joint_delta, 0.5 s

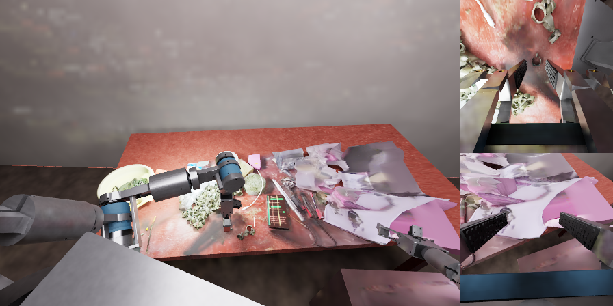R joints 111 -75 -87 -78 19 53 -9, 626 -402 104, 74 1 -68, 2 -100 1, 92. L joints -120 -89 146 -77 -25 93 13, 462 186 51, 0 -1 -100, -92 -40 0, 38. Torso joints 110. Base. Head 21 43. Camera 47 20 855, 68 25 -68, 35 -94 0

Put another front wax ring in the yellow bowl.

L505492506525511477506505 B500500500
